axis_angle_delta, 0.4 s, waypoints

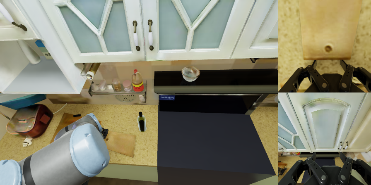R 370 -528 1194, 84 1 -55, 1 -100 0, 87. L 506 533 3, 0 0 -100, -99 12 0, 88. Camera -2 -1 1292, 64 14 -76, 9 -99 -11

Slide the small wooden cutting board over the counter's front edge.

right gripper: 8.8
left position: -1.2 -3.1 0.0; rotation: -0.47 0.43 0.77 0.1
